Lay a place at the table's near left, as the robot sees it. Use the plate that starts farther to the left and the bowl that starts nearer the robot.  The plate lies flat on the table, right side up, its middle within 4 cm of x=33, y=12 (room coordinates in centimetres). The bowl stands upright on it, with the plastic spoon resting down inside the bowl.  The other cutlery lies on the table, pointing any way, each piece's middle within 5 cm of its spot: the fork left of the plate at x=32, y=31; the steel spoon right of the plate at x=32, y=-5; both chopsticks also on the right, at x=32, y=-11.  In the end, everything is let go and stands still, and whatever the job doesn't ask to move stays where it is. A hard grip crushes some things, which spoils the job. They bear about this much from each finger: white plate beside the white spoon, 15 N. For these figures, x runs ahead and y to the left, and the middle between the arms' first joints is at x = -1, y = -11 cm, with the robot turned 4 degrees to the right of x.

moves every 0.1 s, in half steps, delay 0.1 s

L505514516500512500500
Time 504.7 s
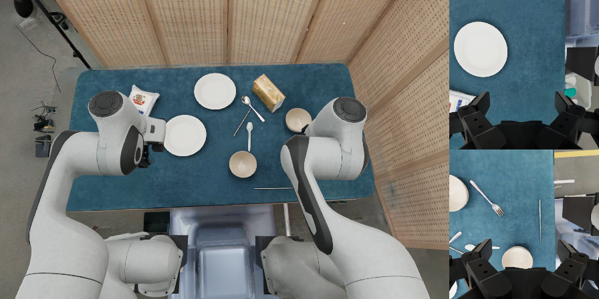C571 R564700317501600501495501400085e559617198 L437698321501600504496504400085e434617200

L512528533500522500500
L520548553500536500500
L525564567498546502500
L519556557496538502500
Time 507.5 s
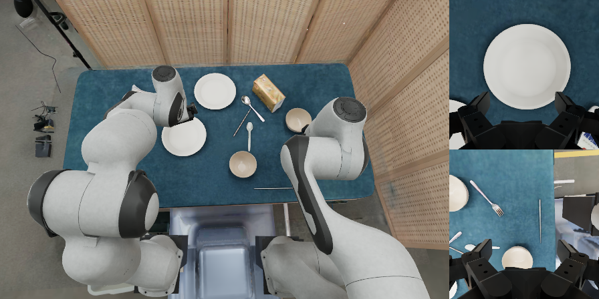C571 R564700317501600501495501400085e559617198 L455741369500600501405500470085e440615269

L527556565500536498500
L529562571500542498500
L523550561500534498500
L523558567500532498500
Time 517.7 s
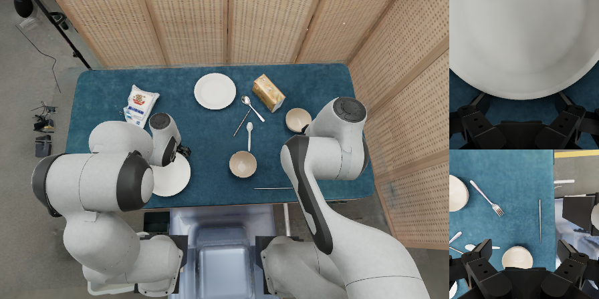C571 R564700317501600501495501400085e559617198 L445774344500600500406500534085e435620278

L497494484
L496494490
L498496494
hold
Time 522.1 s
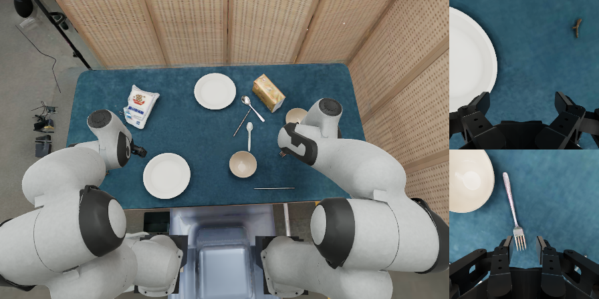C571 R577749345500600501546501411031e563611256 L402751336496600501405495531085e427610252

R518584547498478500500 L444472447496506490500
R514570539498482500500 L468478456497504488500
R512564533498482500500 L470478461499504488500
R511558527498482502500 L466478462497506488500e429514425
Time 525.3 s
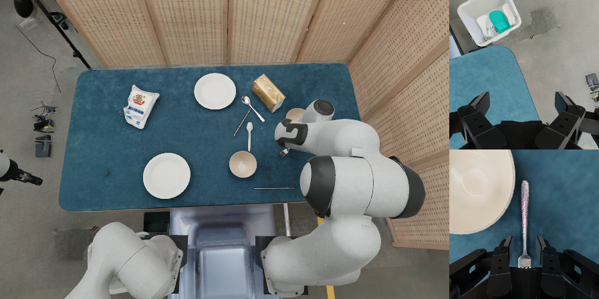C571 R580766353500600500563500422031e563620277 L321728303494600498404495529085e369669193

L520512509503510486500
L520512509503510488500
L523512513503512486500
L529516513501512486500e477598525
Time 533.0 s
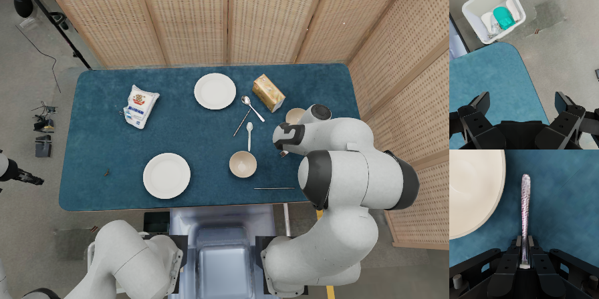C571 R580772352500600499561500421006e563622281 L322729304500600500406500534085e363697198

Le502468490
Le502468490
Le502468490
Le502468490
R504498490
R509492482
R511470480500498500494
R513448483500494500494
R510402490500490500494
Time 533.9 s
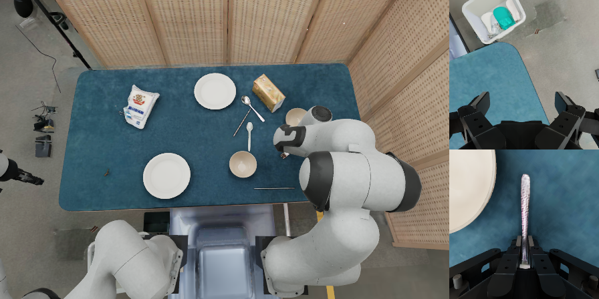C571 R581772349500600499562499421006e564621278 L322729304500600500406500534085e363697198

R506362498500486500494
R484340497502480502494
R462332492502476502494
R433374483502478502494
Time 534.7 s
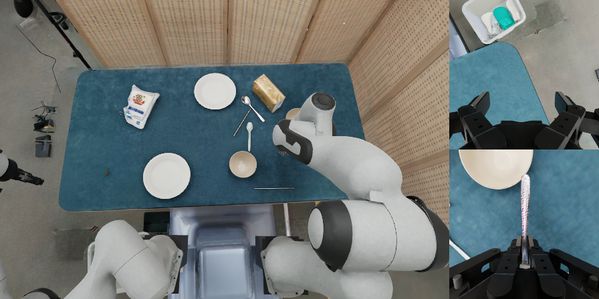C571 R569745346500600500574499433006e561611254 L322729304500600500406500534085e363697198

R423492486498490500494
R411492486500488500494
R424490490500490502494
R422490490502492502494
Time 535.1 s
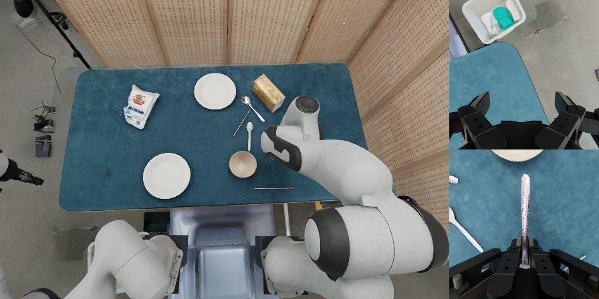C571 R558746343501600498578498437006e560610252 L322729304500600500406500534085e363697198

R418490492502492502494
R408492490504490502494
R422492494504492502494
R418492494504492502494
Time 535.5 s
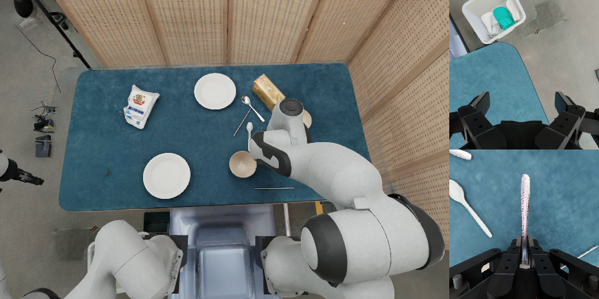C571 R547747340501600498581497441006e558610252 L322729304500600500406500534085e363697198

R414492494504492502494
R406494494504490504494
R420494496504492504494
R418496496502492504494
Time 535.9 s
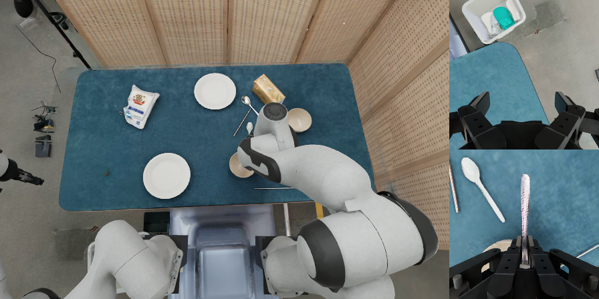C571 R535748338502600498584498446006e555610251 L322729304500600500406500534085e363697198

R412498496502492504494
R400500495502492504494
R414502498502494504494
R410504500500494504494
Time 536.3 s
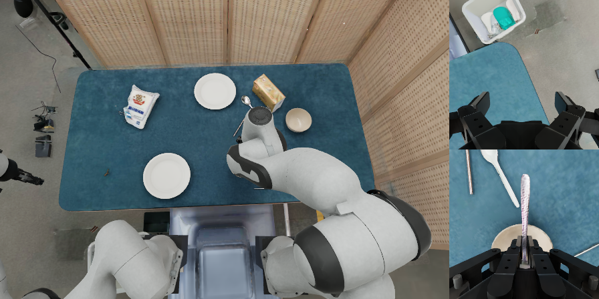C571 R524748335502600499586498450006e553610251 L322729304500600500406500534085e363697198

R408504502500492504494
R398504503500490504494
R412502508500492504494
R406504508500492504494
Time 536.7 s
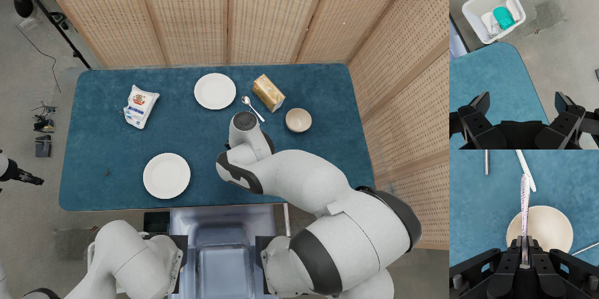C571 R513749332502600499589498454006e551611252 L322729304500600500406500534085e363697198

R402504507500492504494
R392506507500490504494
R407504510500492502494
R405506510500492502494
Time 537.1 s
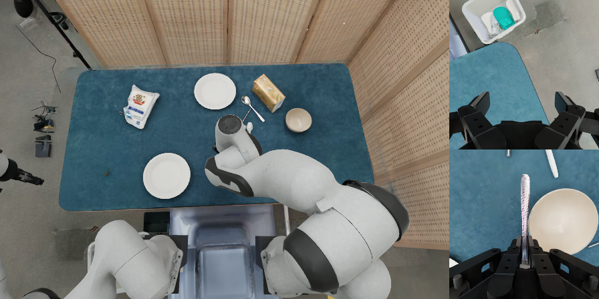C571 R502750329501600499591499458006e548611254 L322729304500600500406500534085e363697198

R402506507500492502494
R392506505500490502494
R408506508500492502494
R404506505500492502494
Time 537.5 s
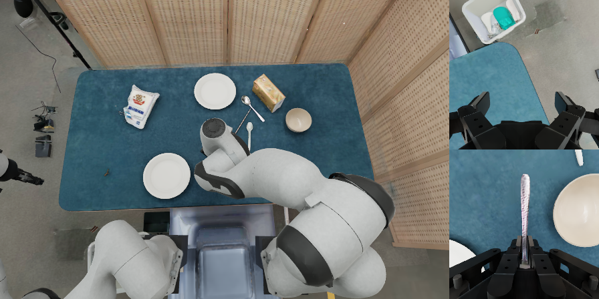C571 R490751327501600500593499463006e545613258 L322729304500600500406500534085e363697198

R402508505498492502494
R392508505498490502494
R408506506498492502494
R404506503498492500494
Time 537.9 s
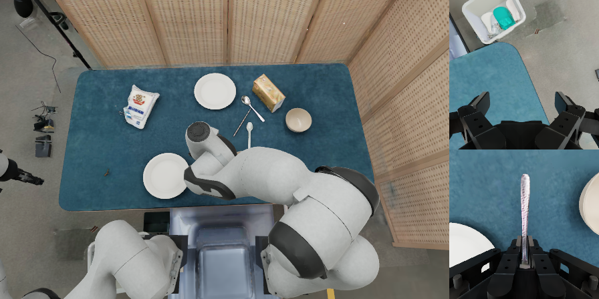C571 R479752325500600500595500467006e541615261 L322729304500600500406500534085e363697198

R402506501498492500494
R392508499498490500494
R408506502496492498494
R406506502496492498494
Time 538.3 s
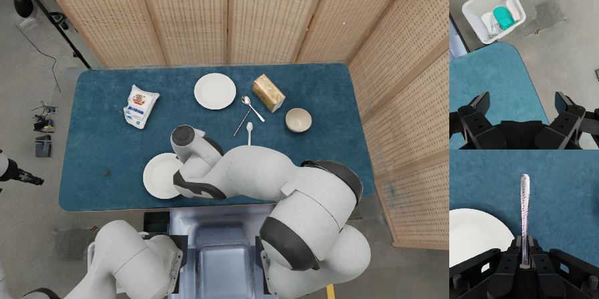C571 R467753323500600501596501472006e537617265 L322729304500600500406500534085e363697198

R402508501496492498494
R392508501498490498494
R410508502498492498494
R406508500496492498494
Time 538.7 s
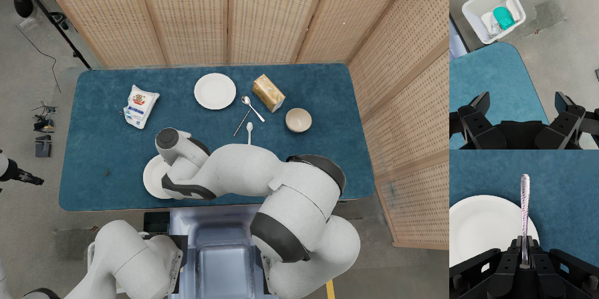C571 R455754321500600501597501477006e532620268 L322729304500600500406500534085e363697198

R402510499496492498494
R392508499498490498494
R408508502498492498494
R404510497498492498494
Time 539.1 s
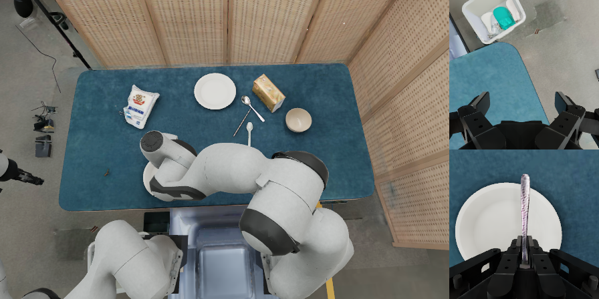C571 R444755319499600501598501482006e527624271 L322729304500600500406500534085e363697198

R402510497498492498494
R392510497498490496494
R408510500498492496494
R404510499498492496494
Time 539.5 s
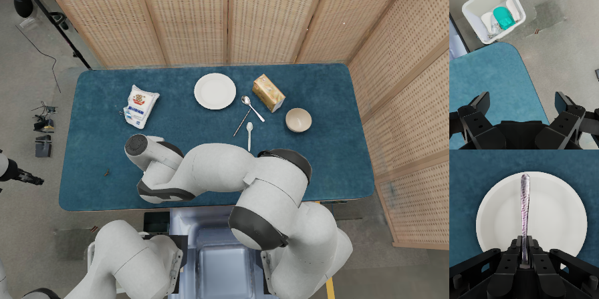C571 R432756317499600500599501487006e521629273 L322729304500600500406500534085e363697198

R400512499498492498494
R390512497498490498494
R408512500498492498494
R404514497498492496494
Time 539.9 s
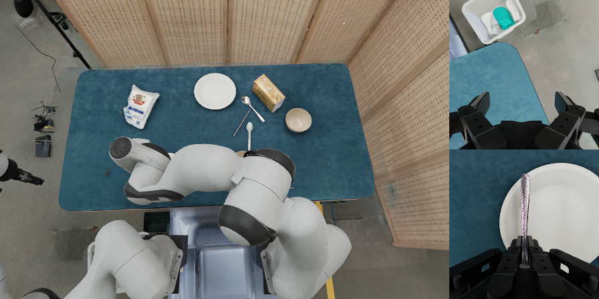C571 R420758315499600500600501491006e515634275 L322729304500600500406500534085e363697198

R400514497498492496494
R390514495498490496494
R406512496500492498494
R406524496500492498494
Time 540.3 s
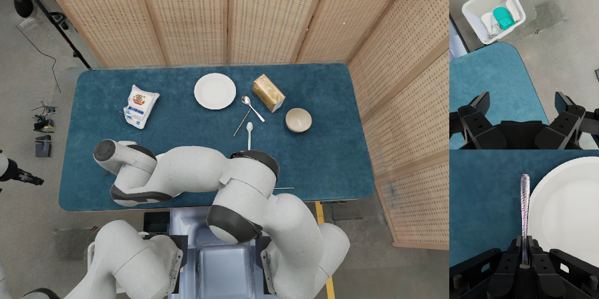C571 R409759313500600500600500496006e509641276 L322729304500600500406500534085e363697198

R414530498500490498494
R418534500500490496494
R424534500500490496494
R434528501498492498494
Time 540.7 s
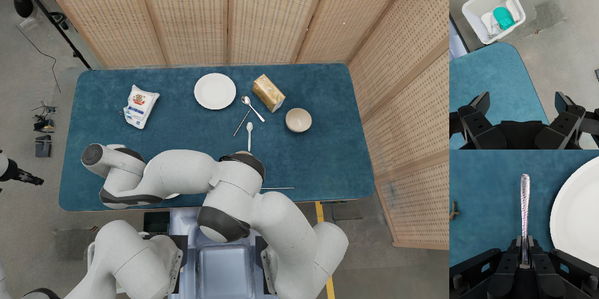C571 R399762311500600500600500500006e503649276 L322729304500600500406500534085e363697198

R450528506500492498494
R462526508500492498494
R472524509500492496494
R478522507500492496494
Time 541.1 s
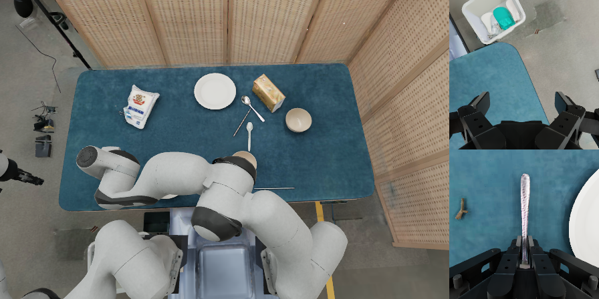C571 R394766310499600499600501501006e499655277 L322729304500600500406500534085e363697198

R478522505500492498494
R480520505502490498494
R478520505502490498494
R478516505502492498494
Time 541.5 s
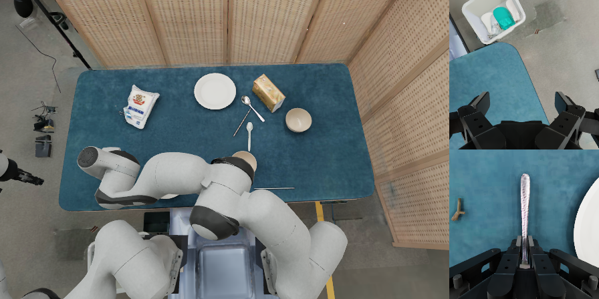C571 R394769310500600499600500502006e498658277 L322729304500600500406500534085e363697198

R478510505502492498494
R480506505502494498494
R482504505502494498494
R482502505502494498494
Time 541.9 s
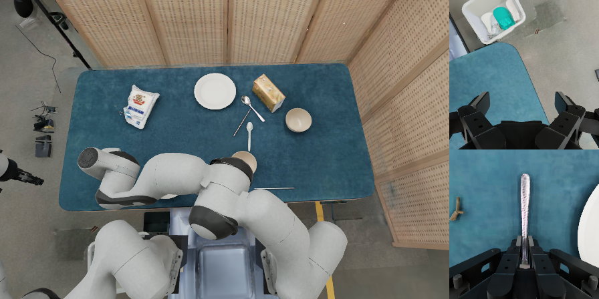C571 R393771310500600499600500503006e497659277 L322729304500600500406500534085e363697198

R484502505502494498494
R484500505
R486498505
R490494506
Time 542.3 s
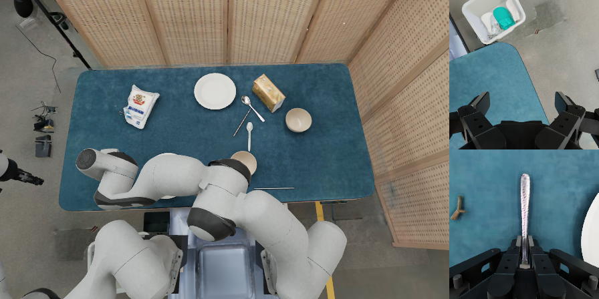C571 R392772310501600500600499505006e496661277 L322729304500600500406500534085e363697198

R494494506
R500496504
hold
R502500496
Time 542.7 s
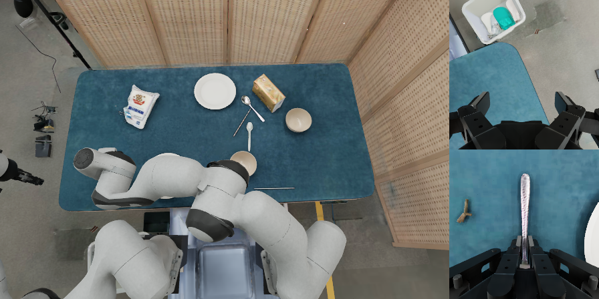C571 R391771311501600501600499506006e495662276 L322729304500600500406500534085e363697198

R502500496
R502500496
R502500496
hold
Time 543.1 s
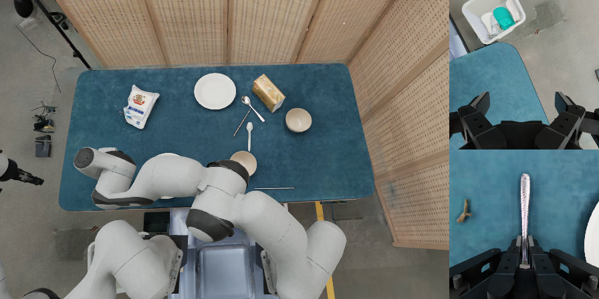C571 R391771311501600500600499506006e495662276 L322729304500600500406500534085e363697198

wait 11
R500496500500500502515
R500496500500500502515
R500496500500500502514
R502496500500500502505
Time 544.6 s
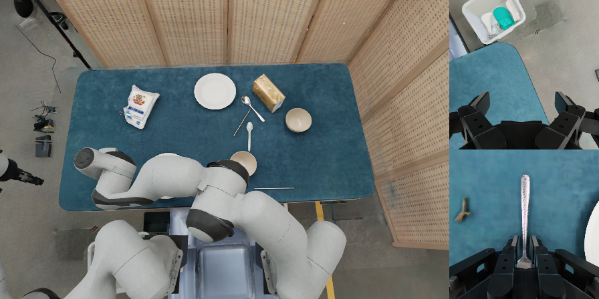C571 R391771311501600500600499506019e495662276 L322729304500600500406500534085e363697198

R502498502
hold
hold
hold
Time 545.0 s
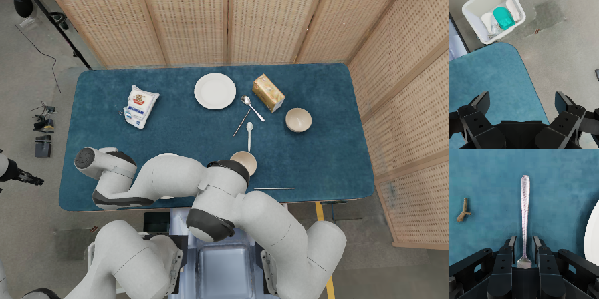C571 R391771311500600500600500506022e495661276 L322729304500600500406500534085e363697198

hold
hold
hold
R498476500
R500452500
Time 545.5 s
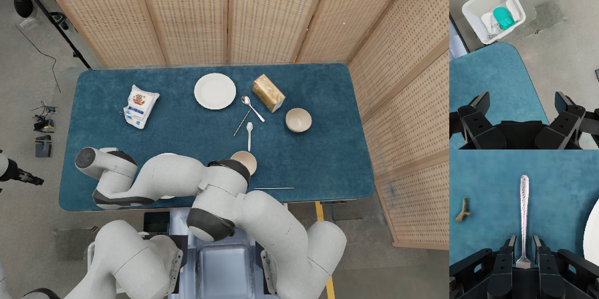C571 R391771311500600500600500506022e496660277 L322729304500600500406500534085e363697198

R532428503500498502515
R570414507498496502515
R600428511498496502511
R613448513
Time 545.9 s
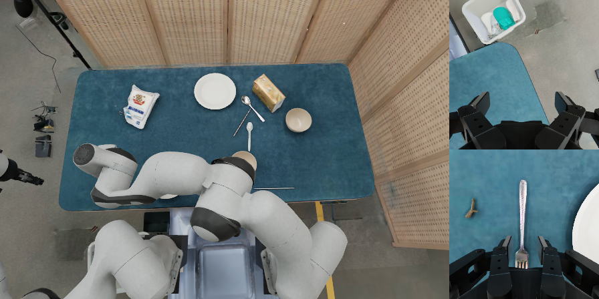C571 R394762312498600499600502507035e500654277 L322729304500600500406500534085e363697198

R620468510500496502500
R592486500
R588490496
R586490496500498502500
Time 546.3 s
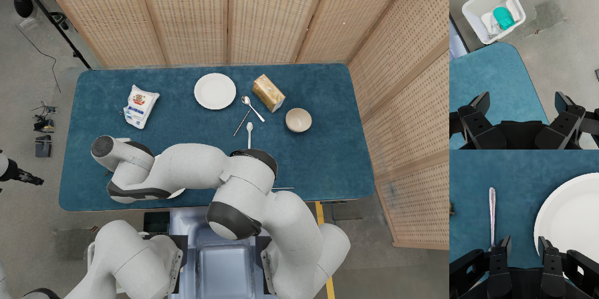C571 R408757315497600499600503508036e510641278 L322729304500600500406500534085e363697198

R594488500500496504500
R574488501
R578484506
R582482506500498504500
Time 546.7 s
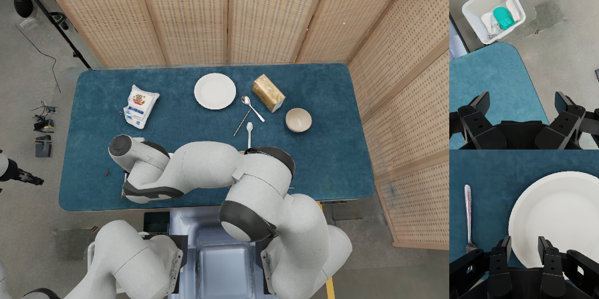C571 R420756315496600499599504510036e517634277 L322729304500600500406500534085e363697198

R590482506500498506500
R570484505
R574484507
R576482508500496504500
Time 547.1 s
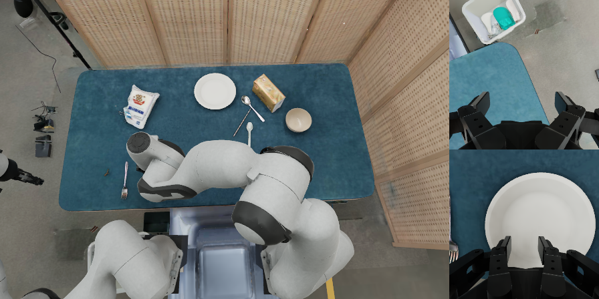C571 R432755317494600498599506510036e524628275 L322729304500600500406500534085e363697198

R584482508500496506500
R566484507
R572482509
R574482507502498504500
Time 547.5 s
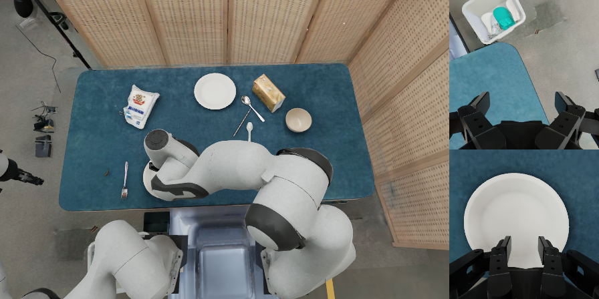C571 R444754318492600498599508512036e531623272 L322729304500600500406500534085e363697198

R582480510500496506500
R564482509
R568480511
R570480511502498504500
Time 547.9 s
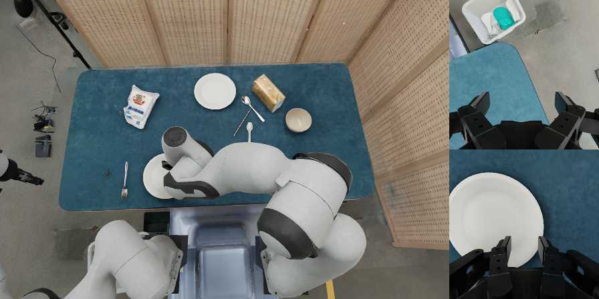C571 R456753320491599497599510513036e537619268 L322729304500600500406500534085e363697198

R578480510502496506500
R560480509502496504500
R564480511504496504500
R566478511504496504500
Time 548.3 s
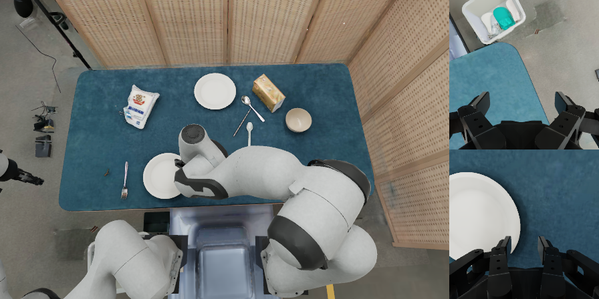C571 R468752321489599496598511514036e541616264 L322729304500600500406500534085e363697198

R575478514502496506500
R557480513
R561478515504498504500
R563478513504496504500
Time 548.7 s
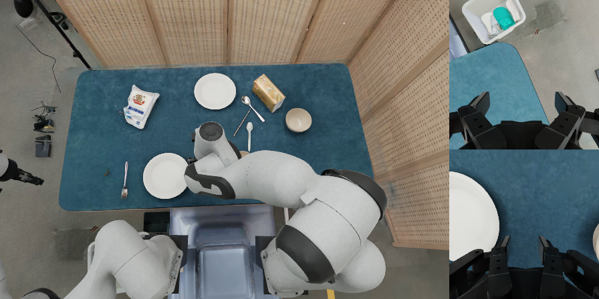C571 R479751322487599496598513515036e545613258 L322729304500600500406500534085e363697198

R573478513502496506500
R555480513502496504500
R561478515
R565478515502496504500
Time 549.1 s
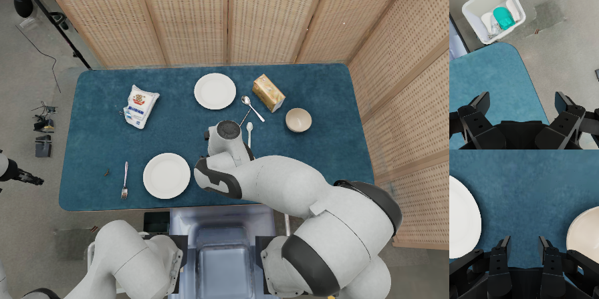C571 R490750323486599496598515516036e547611253 L322729304500600500406500534085e363697198

R575476516500496506500
R559478515500496504500
R561476515500496504500
R563476513498496506500
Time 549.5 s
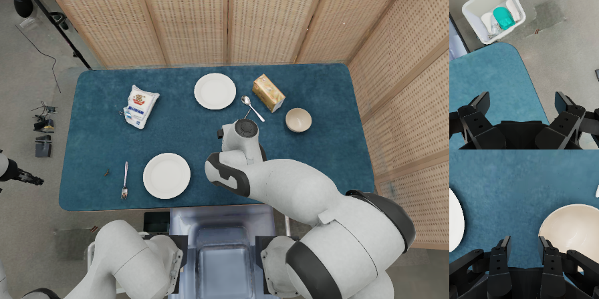C571 R502749325484599497597516517036e549610249 L322729304500600500406500534085e363697198

R573474513498494506500
R557476513498496506500
R559476513498496506500
R561478513498496506500
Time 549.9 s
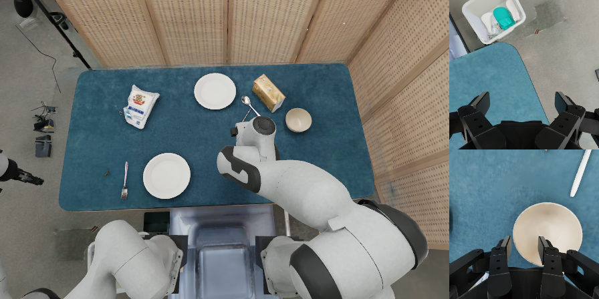C571 R514748327483598497597518518036e551609245 L322729304500600500406500534085e363697198

R571478515498494506500
R553480515498496506500
R553492515498496506500
R547502514498496506500
